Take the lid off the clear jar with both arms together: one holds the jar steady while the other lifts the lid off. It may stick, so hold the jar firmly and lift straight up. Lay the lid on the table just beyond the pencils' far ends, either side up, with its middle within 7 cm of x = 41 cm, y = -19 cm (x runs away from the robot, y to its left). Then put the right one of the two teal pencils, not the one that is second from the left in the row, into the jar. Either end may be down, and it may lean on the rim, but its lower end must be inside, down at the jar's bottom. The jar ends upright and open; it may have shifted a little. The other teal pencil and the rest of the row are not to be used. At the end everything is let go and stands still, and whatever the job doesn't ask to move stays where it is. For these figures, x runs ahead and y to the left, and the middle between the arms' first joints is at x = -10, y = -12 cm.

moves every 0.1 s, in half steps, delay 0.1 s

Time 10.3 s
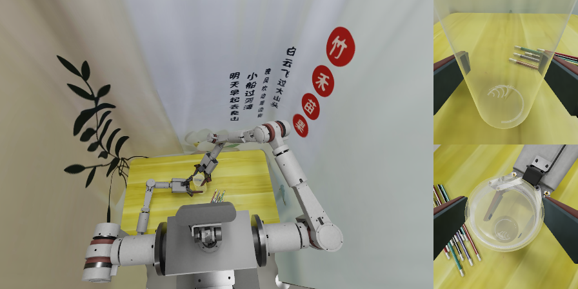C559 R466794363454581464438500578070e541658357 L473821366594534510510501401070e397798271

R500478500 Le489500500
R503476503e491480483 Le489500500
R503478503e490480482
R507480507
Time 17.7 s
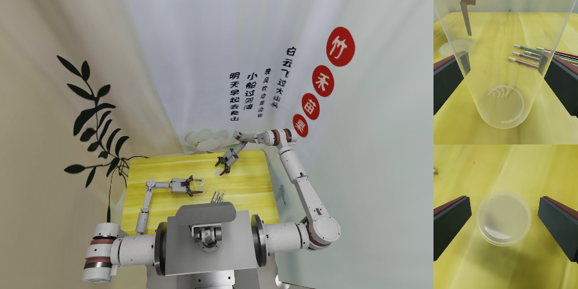C559 R496829395448582475457500590058e556689372 L473821365593534510510501400070e396798271

R500496503500500500473
R500500500500500500490
hold
hold
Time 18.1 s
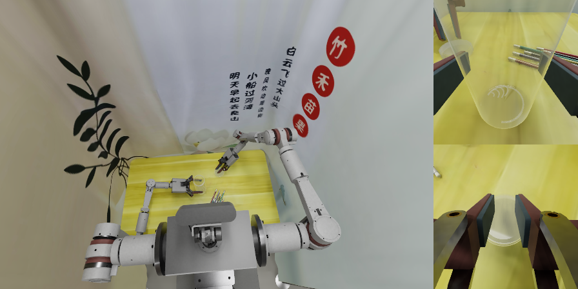C559 R496827394448581475457500590022e556688372 L473821365593534510510501400070e396798271

hold
R501502482500490500500e493500499
R505504435500466500500e477502492
R512506385499440501500e460502486
R525504358494424503500e449506481
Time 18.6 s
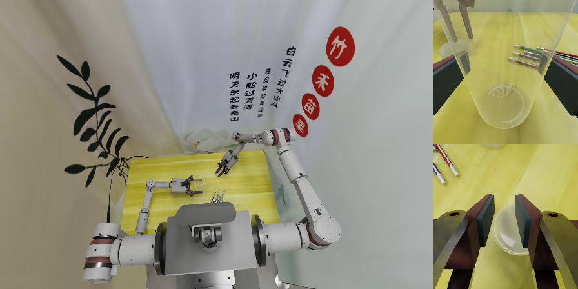C559 R497828385453581466441499580022e553688371 L473821365593534510510501400070e396798271

R536498361493424504500e448504479
R537492388492438506500e455502480
R528492432493462504500e470502487
R511500477499486501500e489502494
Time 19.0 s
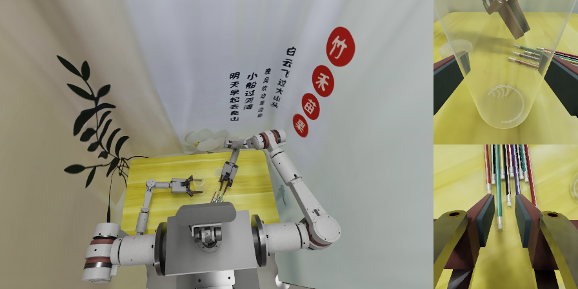C559 R505827356475576441408499539022e544688367 L473821365593534510510501400070e396798271

hold
hold
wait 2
R500510500
R500520503
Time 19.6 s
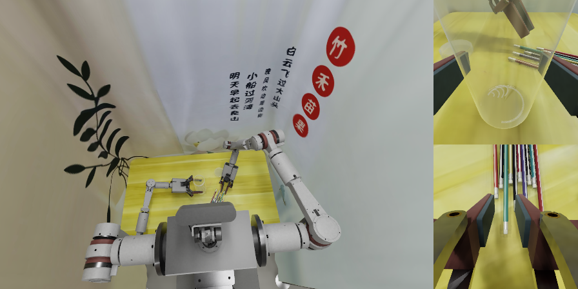C559 R505827356475577441408499538022e542689367 L473821365593534510510501400070e396798271

R500522503
R499522501e479526490
R500524500e477526489
R503524500
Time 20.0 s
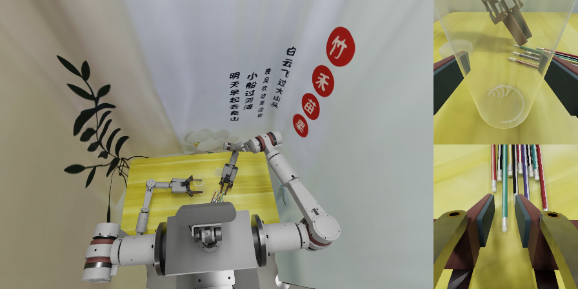C559 R505832356475577441408499538022e541694366 L473821365593534510510501400070e396798271

R500518500
R500512500
R500508500
R501506501
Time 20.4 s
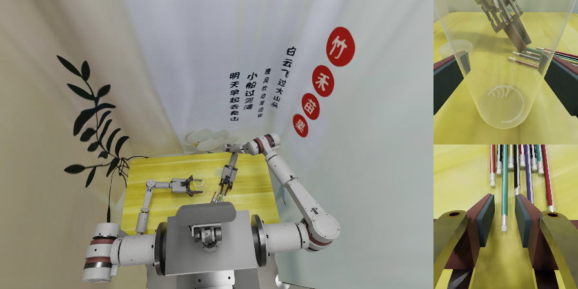C559 R505835356475576440407499538022e539697366 L473821365593534510510501400070e396798271

R500504500500498500484
R500502500500498500484e491504494
R500502500500500500490
hold
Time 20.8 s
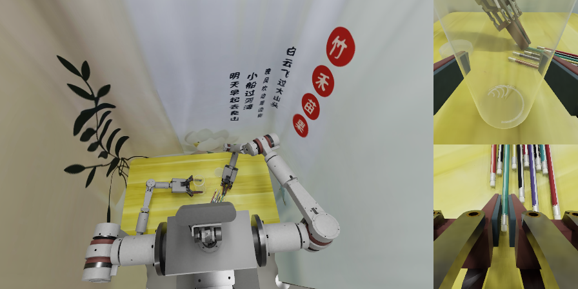C559 R506835356476576439407501537007e539698365 L473821365593534510510501400070e396798271

hold
hold
R499496501
R499490501
R500484503
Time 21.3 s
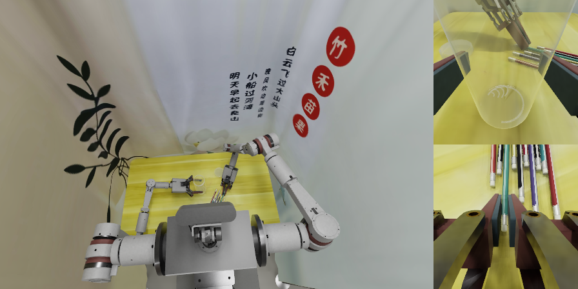C559 R506835356476576440407500537007e539697365 L473821365593534510510501400070e396798271

R501480501
R499478501
R499476501
R500474500
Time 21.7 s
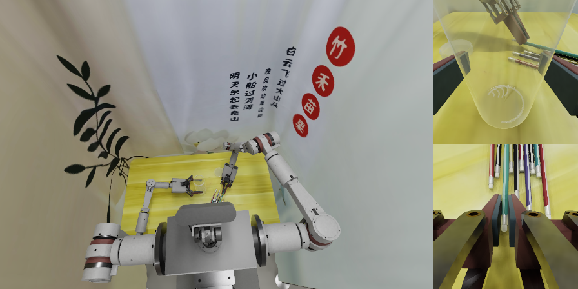C559 R505831357476577441407500537007e538693365 L473821365593534510510501400070e396798271

R500474500
R499484501
R499496501
hold
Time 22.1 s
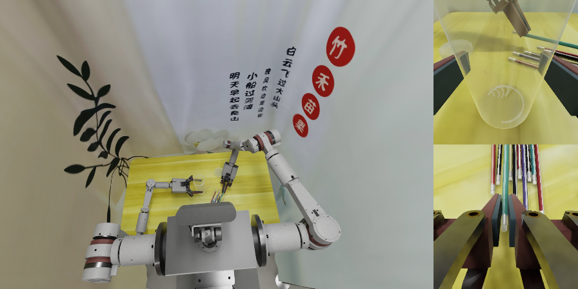C559 R505827357476577441407500537007e538689364 L473821365593534510510501400070e396798271

hold
R499498501e500498500
R497494503501496504500e500494500
R494490506504492507500e503490500
R493482510506490511500e506482500
R489476511507488516500e507478501
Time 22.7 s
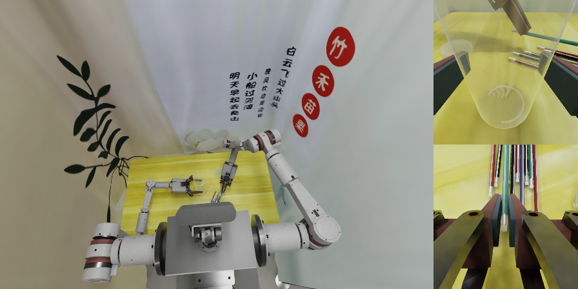C559 R504825358475577441406495533007e538688364 L473821365593534510510501400070e396798271

R485472516510484518500e508472500
R482466519513480521500e508468500
R482462519514478523500e510462499
R479456519516476527500e513460499
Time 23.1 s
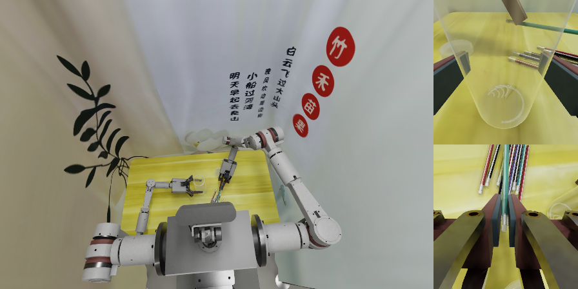C559 R501819361472578444404478518007e540682364 L473821365593534510510501400070e396798271

R476452519517474528500e514456497
R475448520520472528500e514454494
R472444520521470530500e516452493
R470438519521468532500e517450491
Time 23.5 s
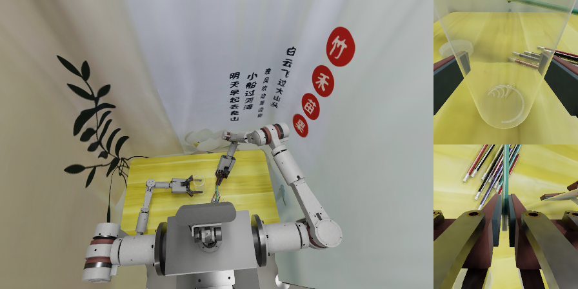C559 R496808365466578448410456492007e543672363 L473821365593534510510501400070e396798271

R469436517524466532500e517450489
R469434517527464532500e518446487
R466430514527464535500e520446486
R466428512529464534500e520446483
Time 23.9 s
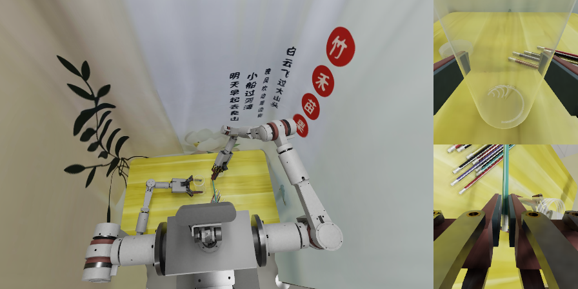C559 R489795368459578453431440459007e547661361 L473821365593534510510501400070e396798271

R469426509530462532500e520446480
R468426507531462531500e520448480
R468426504531462531500e520450477
R467424502530462530500e518452476
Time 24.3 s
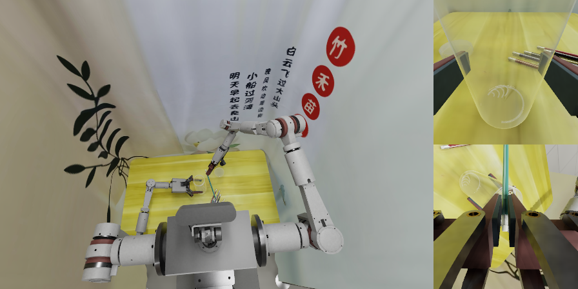C559 R482779370453578458465440428007e551650357 L473821365593534510510501400070e396798271

R469428500531462528500e518452476
R470430496531462528500e520454474
R473430493531466525500e520456474
R474434492530468524500e518458473
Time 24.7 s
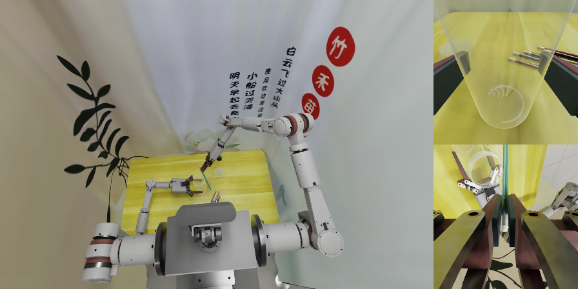C559 R475764369448576462501456410007e555640352 L473821365593534510510501400070e396798271

R476436490528468522500e517464474
R479442490527470521500e515468476
R479448490524472518500e514470477
R482454490521476515500e513474479
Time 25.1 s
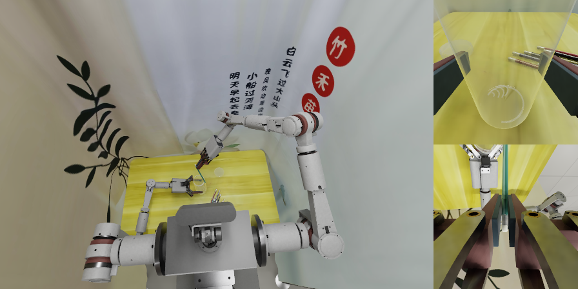C559 R470751367444575465530479407007e558632346 L473821365593534510510501400070e396798271

R484458490520478514500e514476480
R489464492517482511500e511480483
R490472493514486508500e508484486
R494480494510490507500e507488490
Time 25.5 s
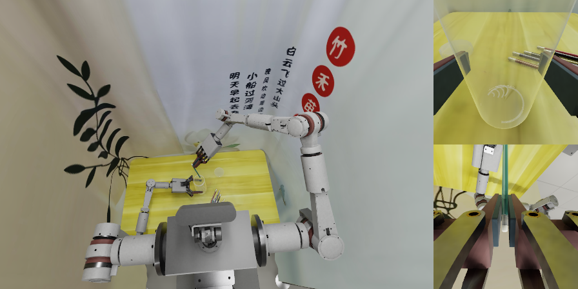C559 R467743365442574467546496411007e561628343 L473821365593534510510501400070e396798271

R496488496504496504500e504494493
R499496499e500498497
hold
hold
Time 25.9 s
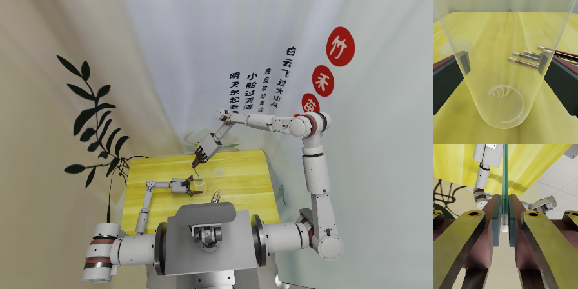C559 R466741364441574467548500413007e561627342 L473821365593534510510501400070e396798271

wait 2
R500512500
R501522501
R500526500e472506495
R500526500e466506492
R501528501
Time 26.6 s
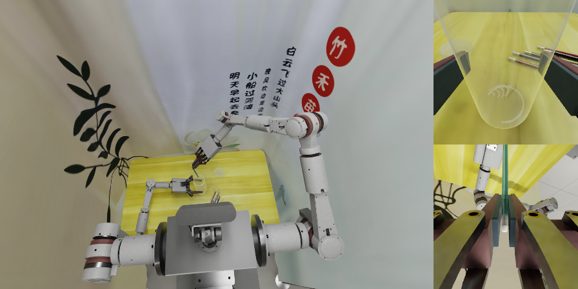C559 R466745364441574467548500413007e559628342 L473821365593534510510501400070e396798271

R500528500
R501528499
R501526499
R500526500e484512504
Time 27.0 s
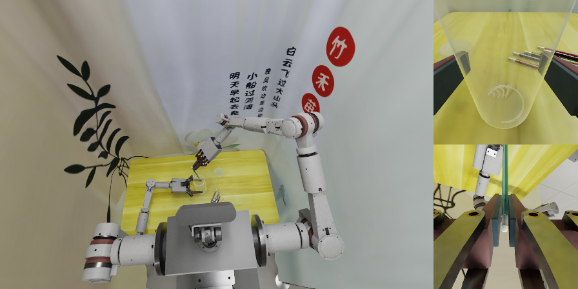C559 R466751364441574468548501413007e556630344 L473821365593534510510501400070e396798271

R499526499e484512504
R500528500
R500526500
R503526500
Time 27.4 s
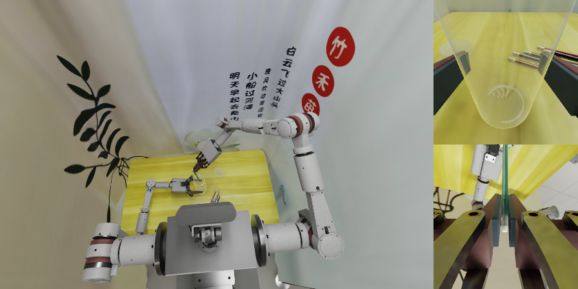C559 R466756364441574467549500413007e554633346 L473821365593534510510501400070e396798271

R501526499
R500526500
R500528500
R500528500
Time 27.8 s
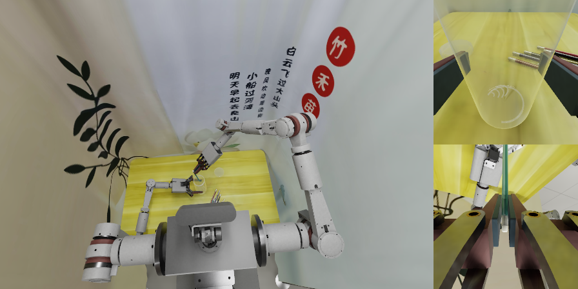C559 R466762364441574468549500413007e554637349 L473821365593534510510501400070e396798271

R501526499
R503526500
R501526501
R500526500
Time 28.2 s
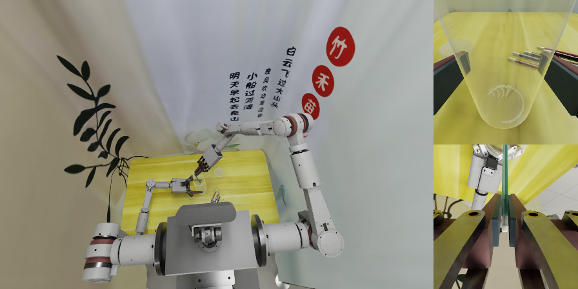C559 R467768364441574467549500413007e553640351 L473821365593534510510501400070e396798271

R500526500
R501526499
R501526499
R500528500
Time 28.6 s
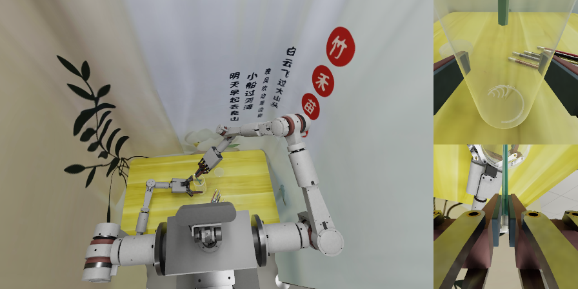C559 R467774364441574467549500413007e553644354 L473821365593534510510501400070e396798271

R500528500
R501526501
R503526500
R501526499
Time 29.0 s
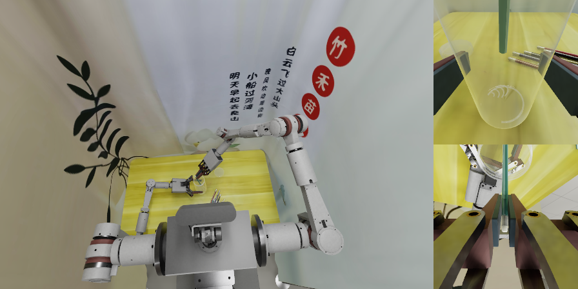C559 R467779364441574467549500413007e552648357 L473821365593534510510501400070e396798271

R500526500
R500516500
R500514500
R500518500
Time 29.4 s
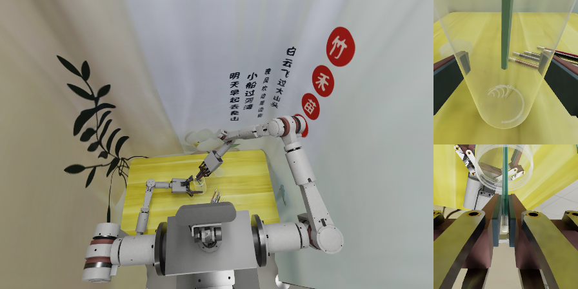C559 R467784364441574467549500413007e552652359 L473821365593534510510501400070e396798271

R501516499
R501514501
R500514500
R500514500
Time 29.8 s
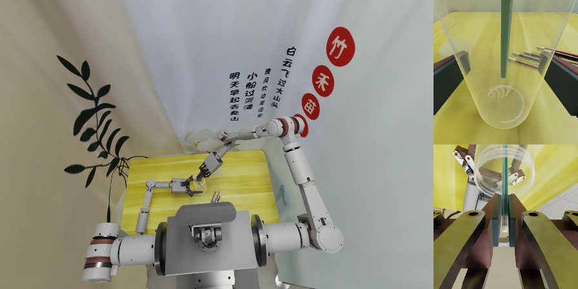C559 R467788364441574467549500413007e552654360 L473821365593534510510501400070e396798271

R500512500
R500510500
R500510500
R500510500
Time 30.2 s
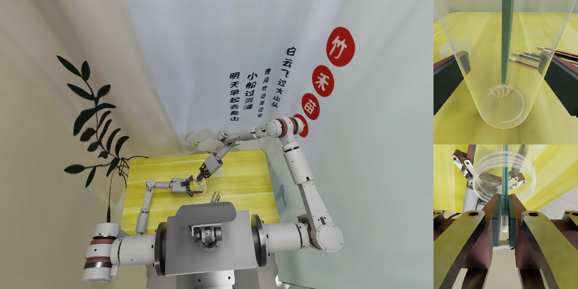C559 R467790364441574467549500413007e552656361 L473821365593534510510501400070e396798271

R500510500
R500508500
R500506500
R500504500
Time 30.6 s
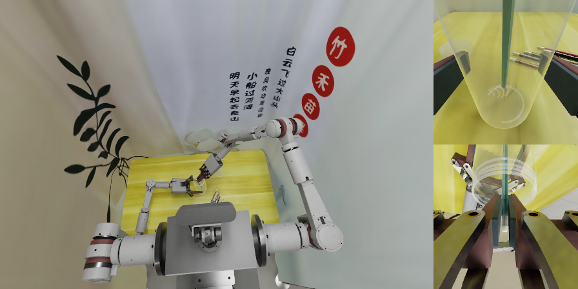C559 R467791364441574467548500413007e552658362 L473821365593534510510501400070e396798271

R501506501
R500506500
R500504500
R500504500
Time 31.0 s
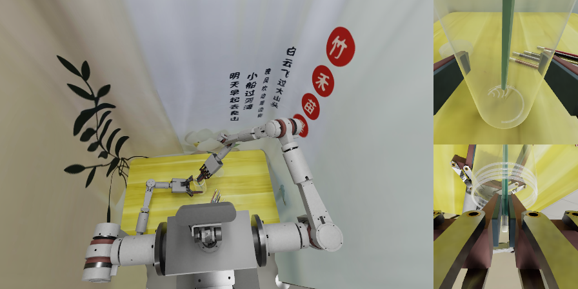C559 R467793364441574467548500413007e552659362 L473821365593534510510501400070e396798271

R500504500
R500506500
R500506500
R501504499
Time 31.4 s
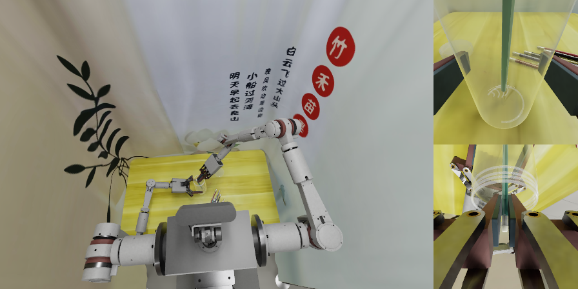C559 R467794364441574467548500413007e552659363 L473821365593534510510501400070e396798271

R501504501
R500504500
R500506500
R500504500
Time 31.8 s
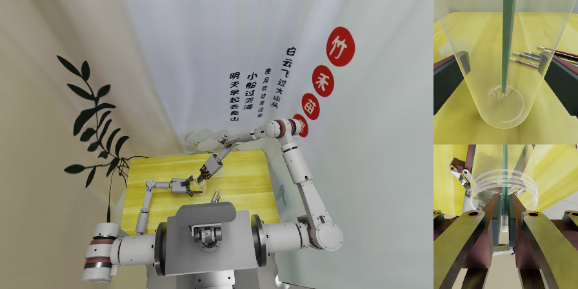C559 R468794364441574467548500413007e551660363 L473821365593534510510501400070e396798271

hold
hold
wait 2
R500500500500500500511 L500500500499500499514
R500500500500500500511 L500500500500500500509
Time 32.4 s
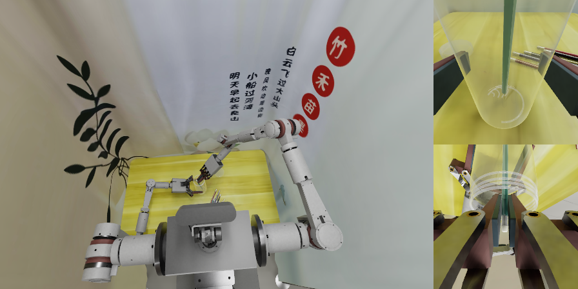C559 R468795364441574467548500413009e551660363 L473821365594534509510500400070e396798271

R500500500500500500509 L499502501500500500507
hold
hold
hold
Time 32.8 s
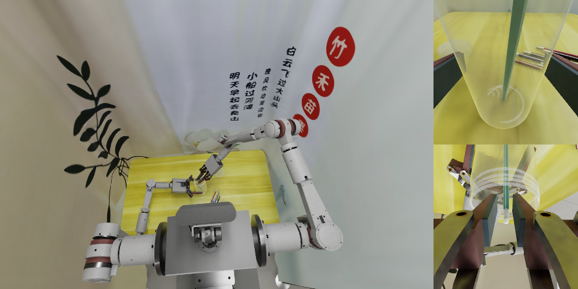C559 R468795364441574467548500413017e551660363 L473822365594534509510500400077e396798271

hold
R503490503 L490498499500500506500
R504480504 L480494497500500508500
R504476504 L477494497500500508500
R506474503 L477496497499500510500
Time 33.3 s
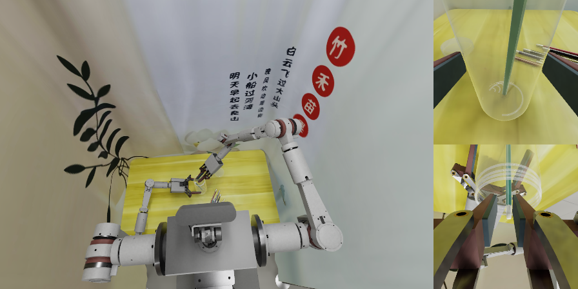C559 R468792365441574468548500413017e552658362 L471821365592537509510500401077e394798270

R507474504 L477494497499500510500
R506476506 L477494500500500508500
R509478506500500500512 L477494500500500508500
R510480507500500500512 L479494499499500510500
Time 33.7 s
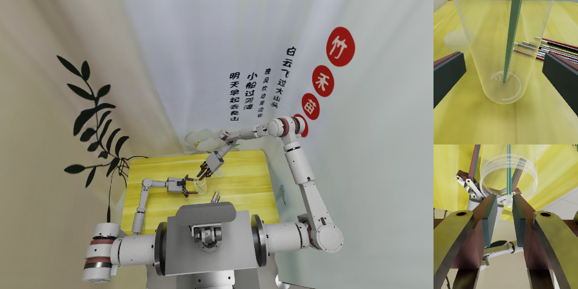C559 R469787366441574468548500413019e553654361 L466820364589544509510500401077e391798271

R507488504500500500508 L487496499
R507490504500500500514 L487498499500500503500
R510488507500500500513 L484498499500500506500
R509488506500500500509 L486496500499500507500
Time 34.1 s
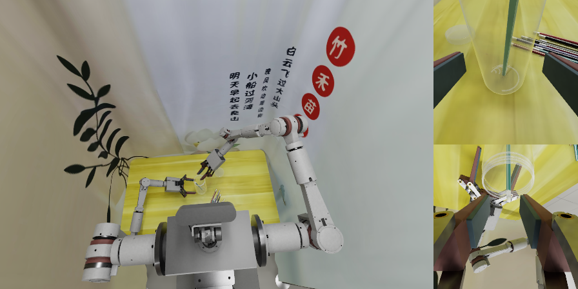C559 R471784367441574467549500413036e554652360 L462819364587548509510500400077e389797271

R509488506500500500514 L487496499
R509488506503500500513 L487496499499500504500
R509490506501500499509 L489496500500500506500
R507492504 L492496500501500504500
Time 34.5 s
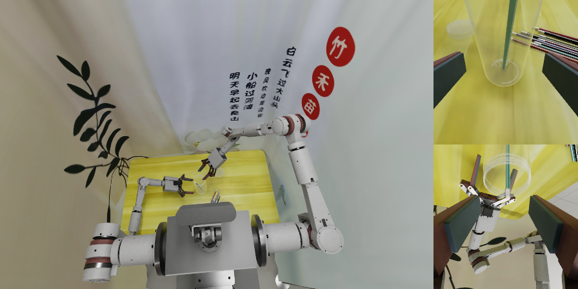C559 R473782367441574467549500413052e556650359 L459818364585552508510500400077e387797272

R509488506500500500513 L489492497499500507500
R513482507500500500513 L484486499499500510500
R516480510500500500521 L484482502500500508500e501498513
R516480510501500501515 L486482500500500508500e503498514
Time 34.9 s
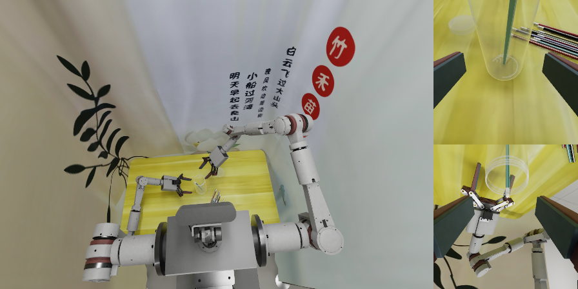C559 R476778369442574467549500413068e557647358 L456816363581558508509500400077e386797274

R509490506500502500509e497490492 L493488501
Re487496493
hold
hold
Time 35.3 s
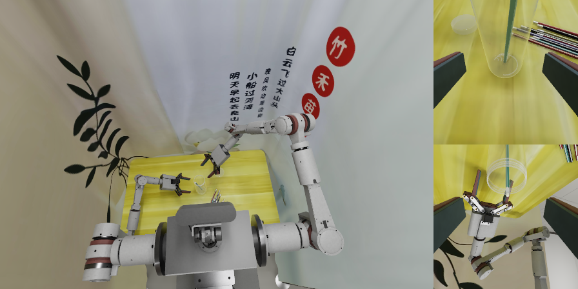C559 R477777370441574468548500412077e557646357 L455814363580559508510501401077e386797275

hold
hold
hold
hold
